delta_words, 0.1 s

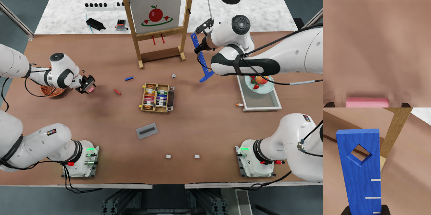R 210 650 627, -18 83 52, 78 -20 59, 30. L -542 915 502, 0 100 0, -58 0 -82, 70. Camera 928, -1 93 36, 100 1 0

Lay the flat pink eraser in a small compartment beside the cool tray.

R left 11 up 12 away 36 tipaway 8 cw 8 tipleft 7 close 30 L right 0 tipaway 0 close 1
